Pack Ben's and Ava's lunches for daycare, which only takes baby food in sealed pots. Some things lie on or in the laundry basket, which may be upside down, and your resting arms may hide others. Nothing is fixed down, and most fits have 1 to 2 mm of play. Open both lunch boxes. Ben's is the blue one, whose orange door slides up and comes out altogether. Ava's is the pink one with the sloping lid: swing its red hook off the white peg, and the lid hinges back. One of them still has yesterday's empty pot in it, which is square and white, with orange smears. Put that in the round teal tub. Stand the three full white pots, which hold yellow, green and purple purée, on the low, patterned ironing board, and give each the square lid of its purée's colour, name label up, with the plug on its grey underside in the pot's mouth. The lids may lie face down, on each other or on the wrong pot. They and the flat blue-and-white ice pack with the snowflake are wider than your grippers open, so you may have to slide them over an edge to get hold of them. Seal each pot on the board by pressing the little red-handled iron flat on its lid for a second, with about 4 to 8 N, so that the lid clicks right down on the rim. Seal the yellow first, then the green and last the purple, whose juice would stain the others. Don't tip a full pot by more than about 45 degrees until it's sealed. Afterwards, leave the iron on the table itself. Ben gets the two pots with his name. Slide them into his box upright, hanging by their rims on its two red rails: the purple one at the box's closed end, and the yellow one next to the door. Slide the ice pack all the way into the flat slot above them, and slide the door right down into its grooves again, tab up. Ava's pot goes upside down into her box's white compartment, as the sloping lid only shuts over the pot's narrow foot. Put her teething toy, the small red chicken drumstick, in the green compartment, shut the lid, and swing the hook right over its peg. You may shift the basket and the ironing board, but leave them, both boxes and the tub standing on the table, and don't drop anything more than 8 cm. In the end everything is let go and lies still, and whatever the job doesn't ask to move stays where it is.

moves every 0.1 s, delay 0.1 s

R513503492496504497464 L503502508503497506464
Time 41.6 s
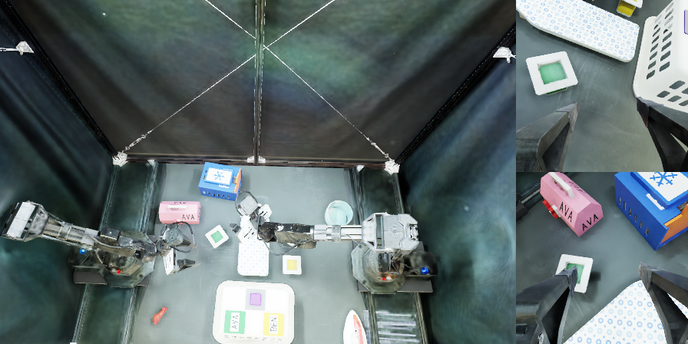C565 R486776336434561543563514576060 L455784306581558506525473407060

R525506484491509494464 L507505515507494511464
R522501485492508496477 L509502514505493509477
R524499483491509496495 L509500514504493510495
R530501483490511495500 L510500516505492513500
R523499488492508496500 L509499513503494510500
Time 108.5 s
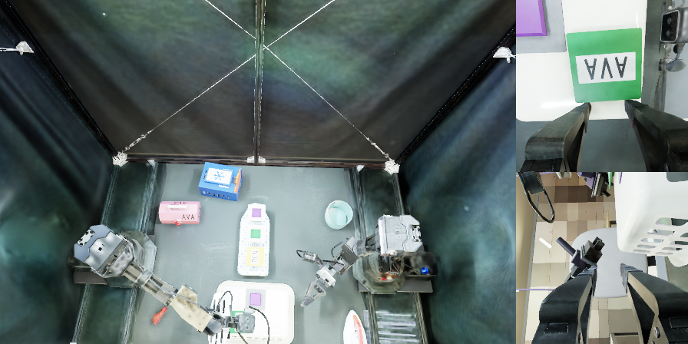C565 R543779264426500433500600500021 L483785253523597500496501400034

L518495497
L517494498
L517494498
L518494497
L518495497
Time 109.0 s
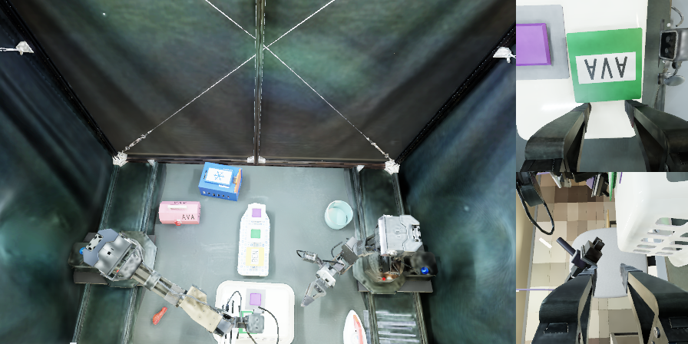C565 R543779264426500433500600500021 L490785253523597500496501400034

L517494497
L517494497
L518494498
L517495498
L517494499
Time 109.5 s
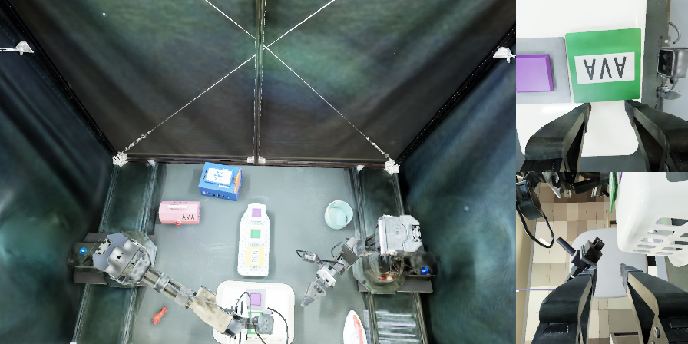C565 R543779264426500433500600500021 L495785252523597500496501400034

L518494498
L517495498
L517494498
L517494498
L517494498
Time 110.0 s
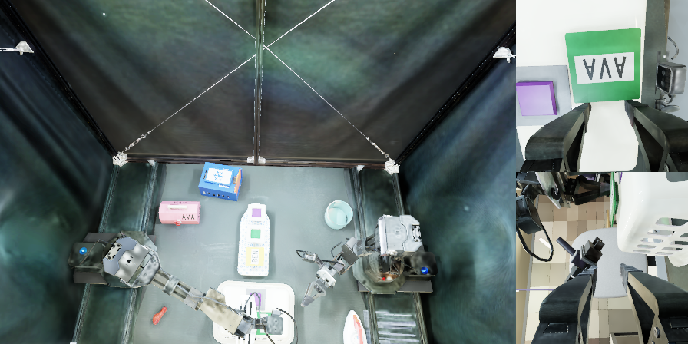C565 R543779264426500433500600500021 L503785252523597500496501400034

L517494498
L517494499
L517493499
L517494498
L517494498
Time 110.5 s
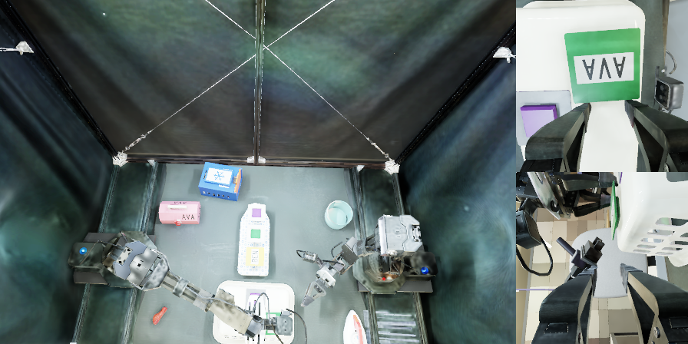C565 R543779264426500433500600500021 L509785252523597500496501400034

L517494499
L516494499
L516494499
L517493499
L517494499
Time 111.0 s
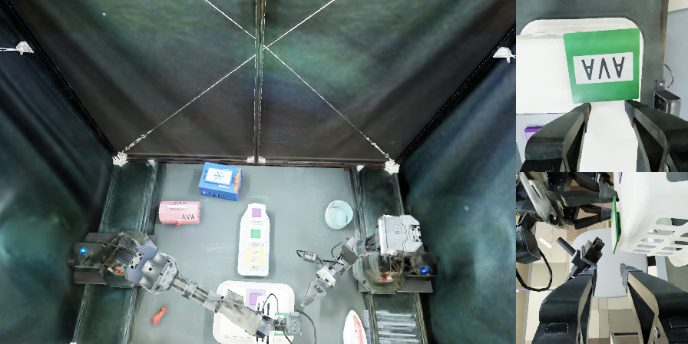C565 R543779264426500433500600500021 L516785251523597499496500400034

L511494500
L506494500
L501492499499501498500
L499490498
L496484499
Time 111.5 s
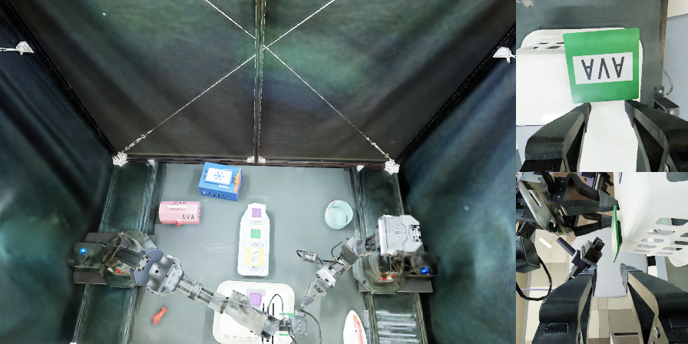C565 R543779264426500433500600500021 L518785251523597499496500400034

L492479500
L490476501
L489472501500501499500
L493474499
L496478498
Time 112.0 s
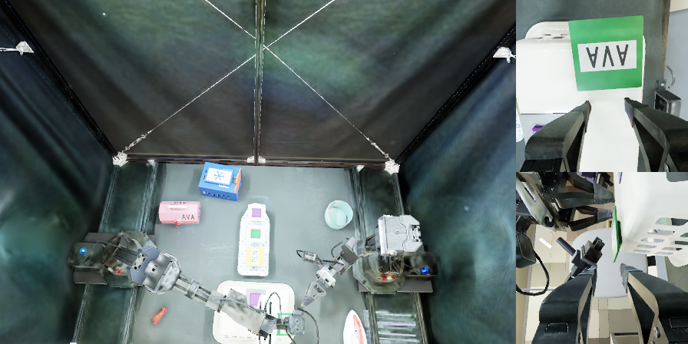C565 R543779264426500433500600500021 L515783252521598500496501400034

L499479495498501496500
L500480495498501496500
L500480495498502496500
L500480495498502496500
L499485497499501497500
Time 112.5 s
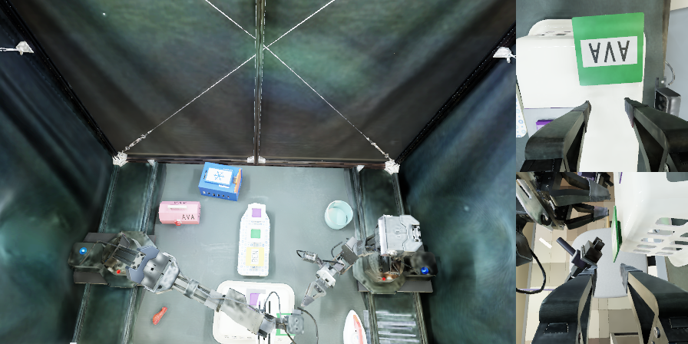C565 R543779264426500433500600500021 L515780253522598500496501400034

L500490497
L500496497
L500499498
L500498499
hold
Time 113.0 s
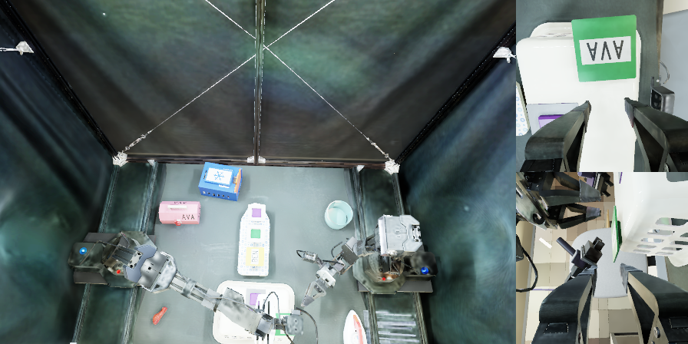C565 R543779264426500433500600500021 L514779252523597499495501400034

hold
L500498499
hold
R490504493500499501500
R481509486500497502500
R479509482500496502500
R480507484500497502500
R483503486
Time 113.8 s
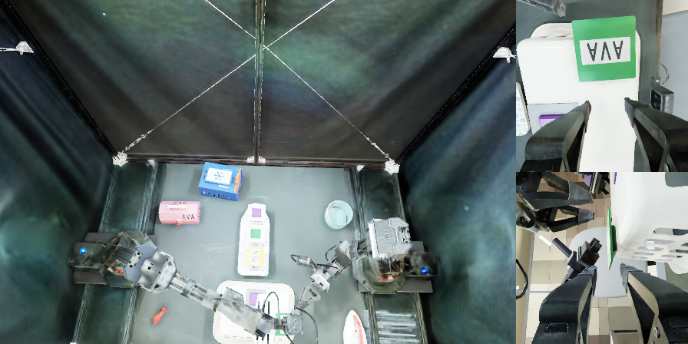C565 R538782260428499431499600499021 L514778252524597499495501400034

R485501487
R490501491
R494500495
R497502499500500499492
R500502499500499499492
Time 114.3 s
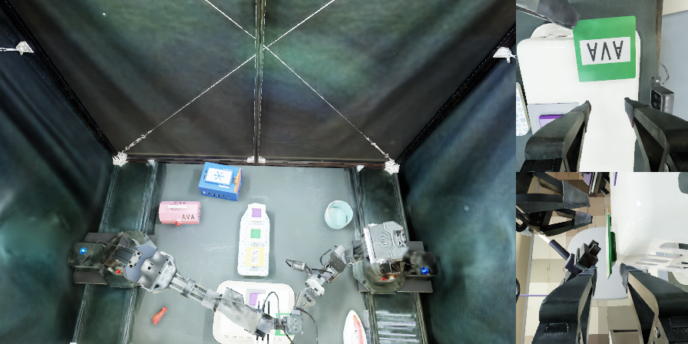C565 R535783257428499431499600500019 L514778252524597499495501400034

R500502499500499499481
R499501499500500500485
hold
hold
hold
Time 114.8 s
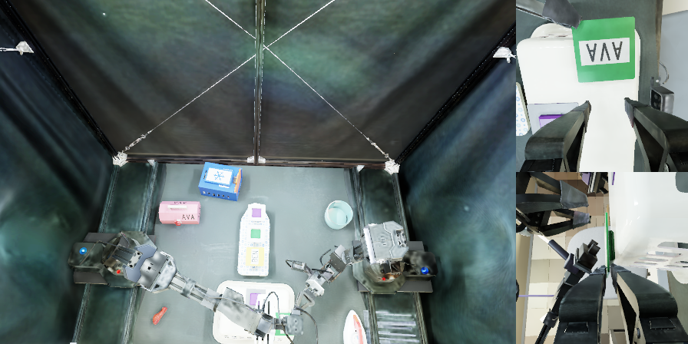C565 R535783257428499431500600500002 L514778252524597499495501400034

hold
R499494500
R498487502500500502499
R501483502500500501499
R504481502500500500499
R504488502
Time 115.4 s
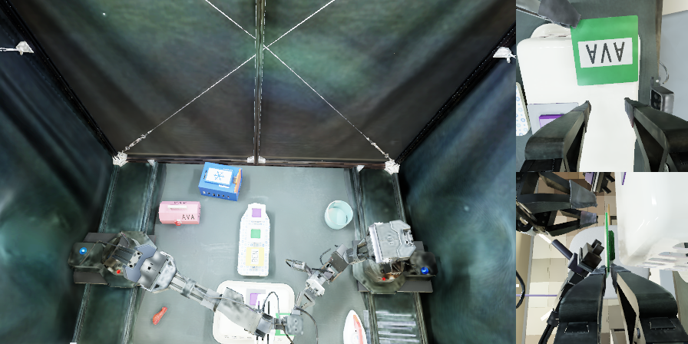C565 R535778257428499430499600499002 L514778252524597499495501400034

R502493502
R501498502
R500498502
R500498502
R500497502
R501499502
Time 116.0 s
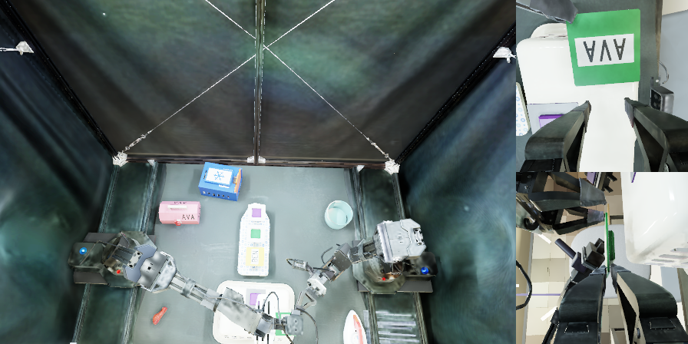C565 R536777257428500430500600500002 L514778252524597499495501400034

hold
hold
hold
hold
R500500499 L491501512500500500484
R500500498 L481501523500499500484
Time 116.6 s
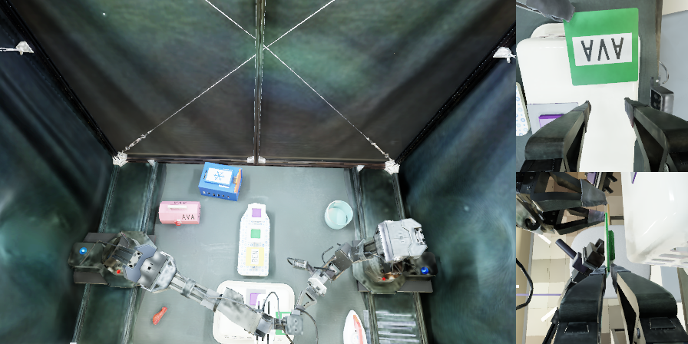C565 R536777258428500431500600500002 L514778252524597499495500400028

R501500498 L483502521500499501491
R497500512 L483504523
R493500526 L480507524
R488499539 L477506526
R489498530 L483507520500500501500
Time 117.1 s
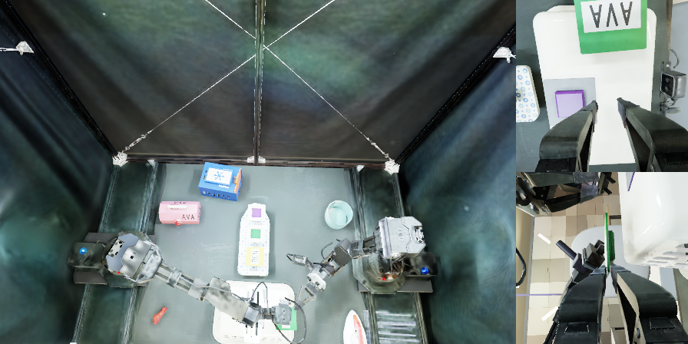C565 R535777265428500431501600499002 L505776260525597498494500400019

R490500529 L482509522
R489500531 L478511526
R486500540 L474512530
R489500529 L482511523
R490500527500500501499 L490511514
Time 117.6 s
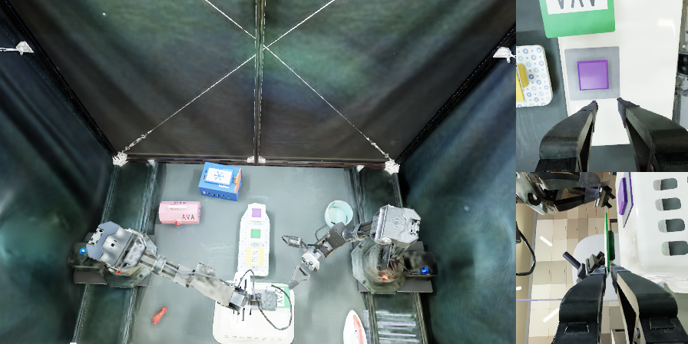C565 R531777280427500432501600499002 L497777268526596498494499400019

R489500531 L495511507501499503500
R487500540 L497510505501499503500
R490501531 L497510505
R490500529500501501499 L497510505
R488499532 L498508505
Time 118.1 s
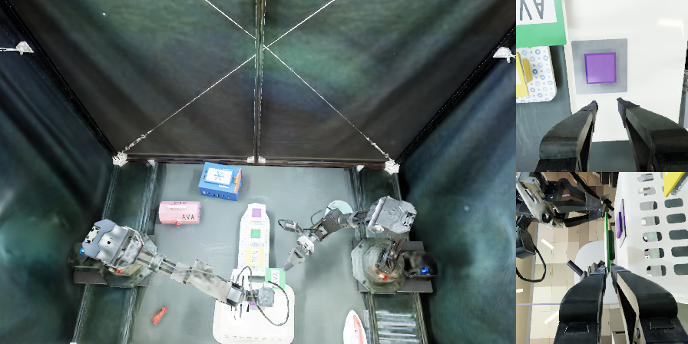C565 R528777292428500431501600499002 L496778269525597498494499400019

R486499541 L499506503
R489500531 L499505502
R490500530 L499505500
R488500534 L500505501
R487501541 L500503500
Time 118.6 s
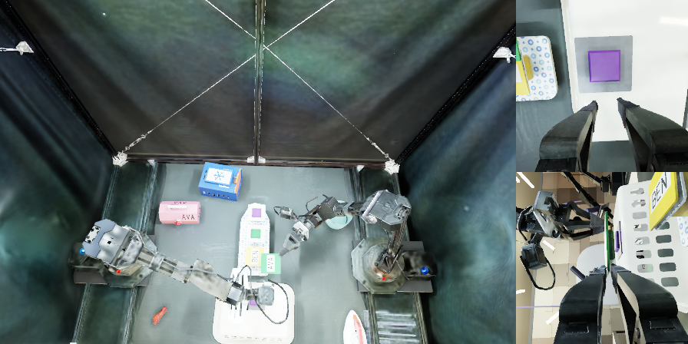C565 R524777306427500431501600498002 L495779270524597498495500400019

R490501532
R490503530
R488505533501501501499
R488507538
R490505531
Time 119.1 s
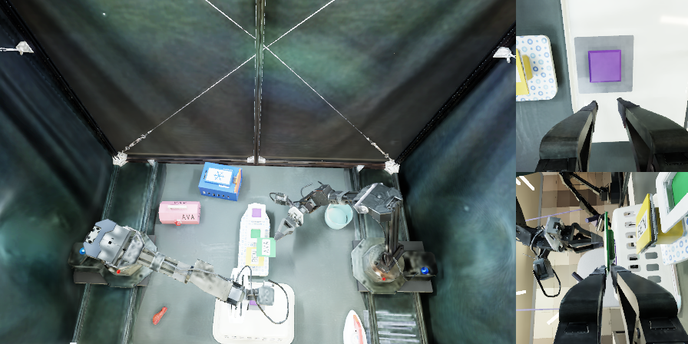C565 R520779320427500432501600498002 L496779270524597498495500400019

R491507525
R492510520
R493510519
R494508517
R494506515
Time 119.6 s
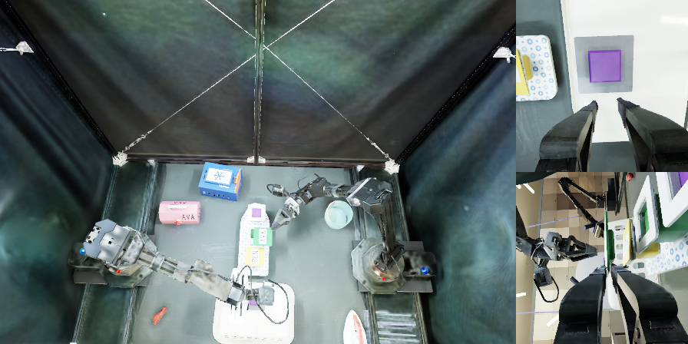C565 R518784328426500432501600498002 L496779270524597498495500400019

R494505512
R494503511
R495503510
R495503511
R495503511
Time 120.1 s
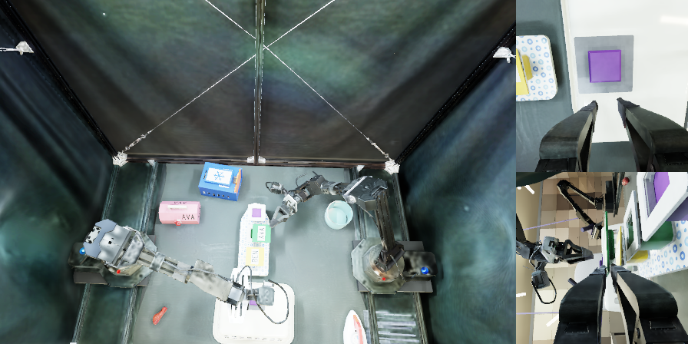C565 R517787332427500432501600498002 L495779270524597498495500400019

R496501508
R496499506
R497498504
R497498504
R497497504
R497498504
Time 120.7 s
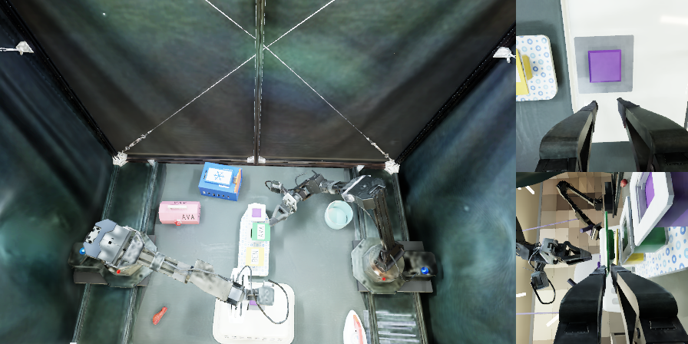C565 R517787333427500432501600499002 L495779270524597498495500400019

R497498503
R498498502
R498499502
hold
hold
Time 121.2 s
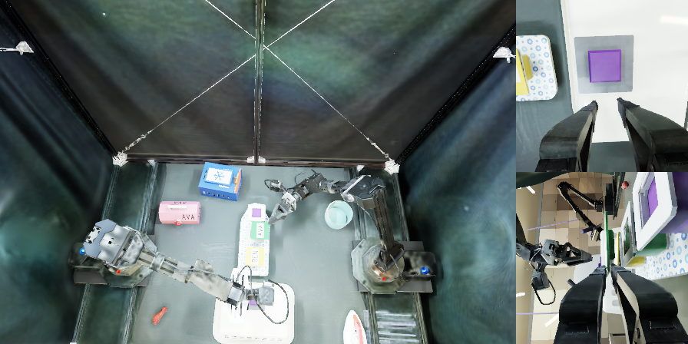C565 R516787334426500432500600499002 L495779270524597498495500400019

hold
R498505497499499499499
R495510494499497499499
R496512494499497499499
R497510493
R499506494
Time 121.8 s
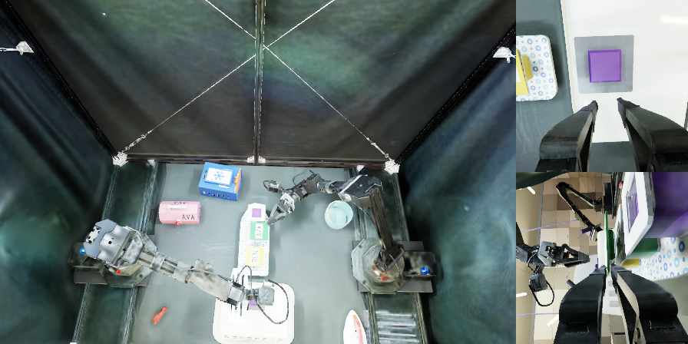C565 R515790334427499432502600497002 L495779270524597499495500400019

R499503496
R500501497
R500500498
hold
R500500498
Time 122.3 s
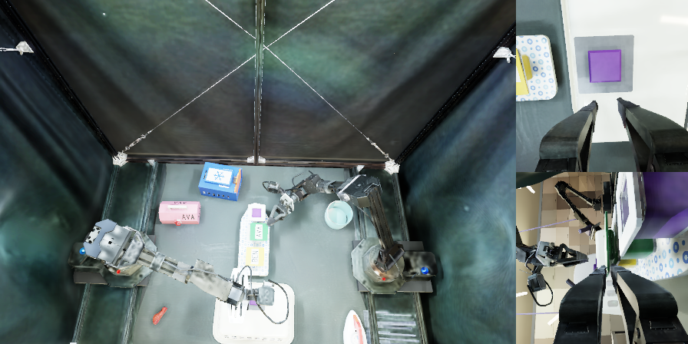C565 R515791334427499431502600497002 L495779270524597499495500400019

R500500497501500500514
R500501497501500500510
R500500497501500500507
R501500498
R501500498
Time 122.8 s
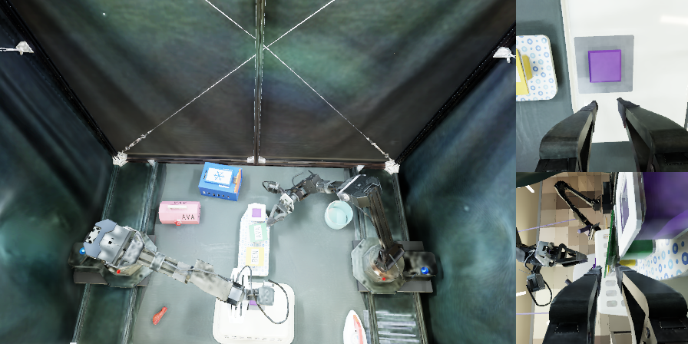C565 R515791334427500431501600498011 L495779270524597499495500400019

R501499497
R505499502
R509499507
R511496507500500501488
R513493504500501501488
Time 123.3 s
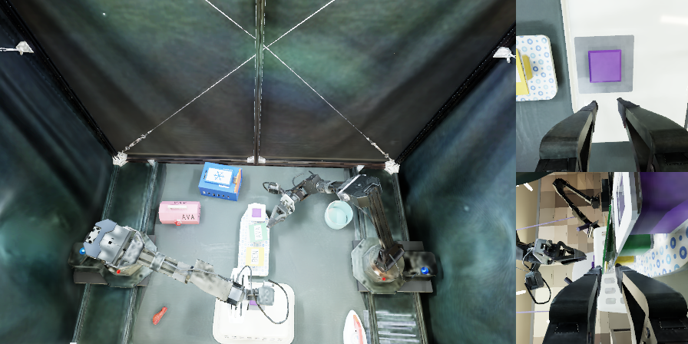C565 R517791334428500431502600498003 L495779270524597499495500400019

R509493491
R504494481501500501500
R501495476
R499496473
R499497484
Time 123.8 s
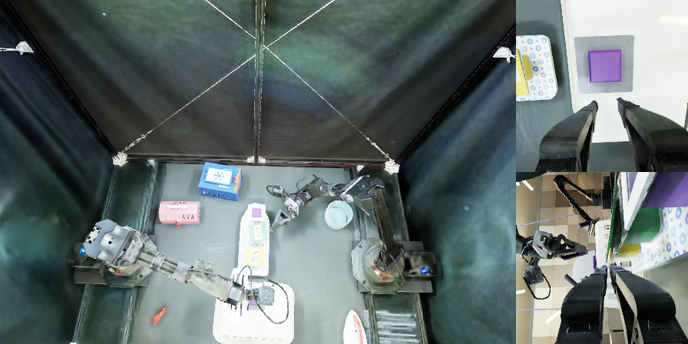C565 R519790326428500431501600499000 L495779270524597499495500400019

R500498493
R499501501
R498504505499501499500
R496503505
R492502505
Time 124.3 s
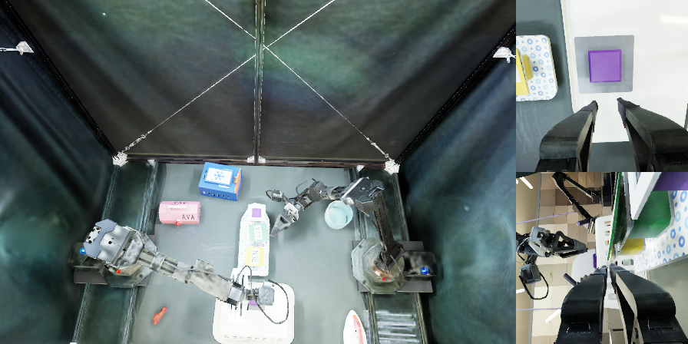C565 R519790324428500431501600499000 L495779270524597499495500400019

R490503504
R489503503
R489502503
R488503503
R492503503
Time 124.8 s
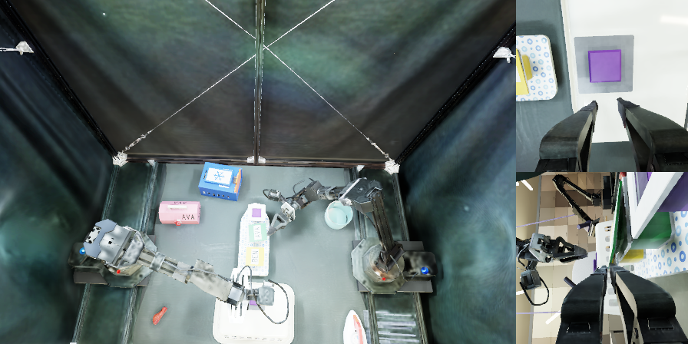C565 R515790325428500431501600498000 L495779270524597499495500400019

R495503503
R498501504
R500498505500501500500
R505497504
R509495504
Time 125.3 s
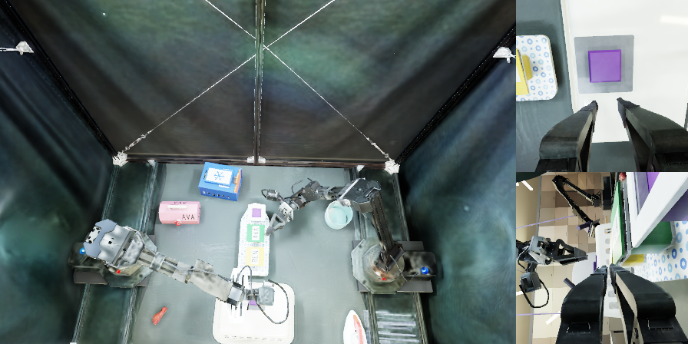C565 R515790325428500431502600498000 L495779270524597499495500400019

R512494503
R509495504
R508495503
R509495502
R510495502
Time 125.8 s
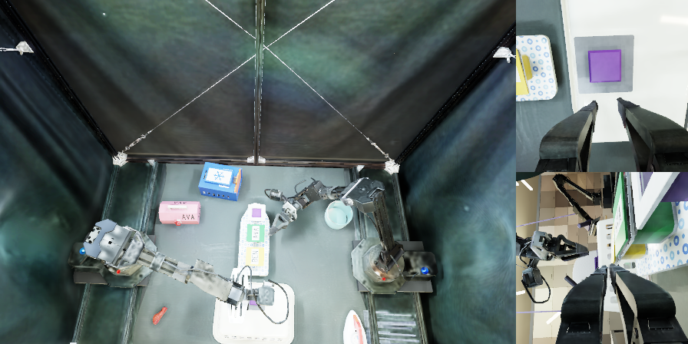C565 R518789324428500431502600498000 L495779270524597499495500400019

R510495504
R510496504
R507497503
R504498502
R502498503
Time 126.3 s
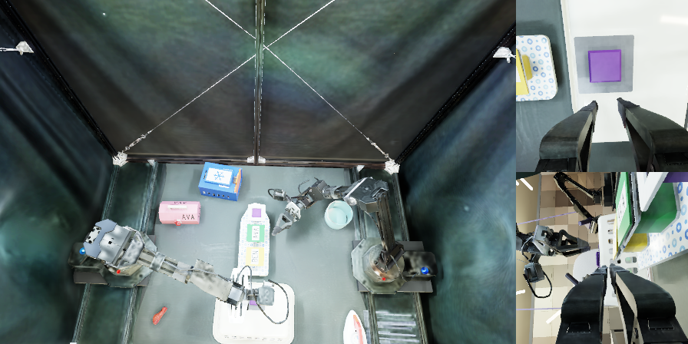C565 R521788325428500431502600498000 L495779270524597499495500400019

R502498503
R501498503
R501499501
hold
hold
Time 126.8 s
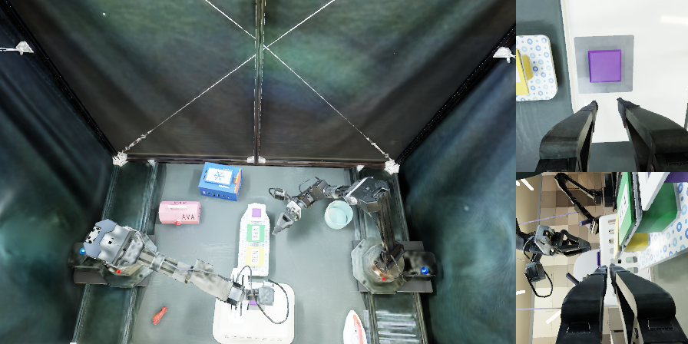C565 R521787325427500431501600498000 L495779270524597499495500400019

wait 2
R506492488500501501522
R511485477500503503522
R512482474500503503516
R514488469499503501500
R516494464498503500500
R516498465
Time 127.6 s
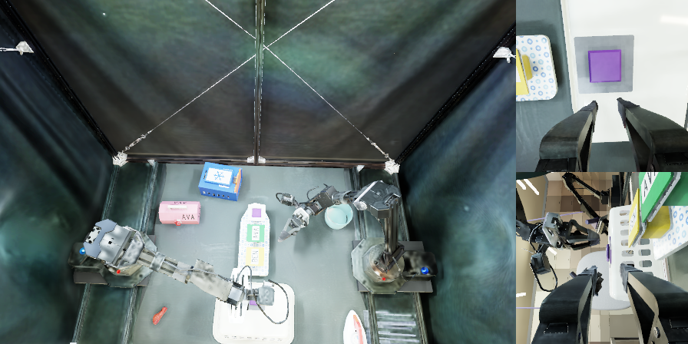C565 R528781315424497435498600498021 L495779270524597499495500400019

R516500464498501498500
R517501463498501498500
R517502464
R517503464499500497500
R517504464
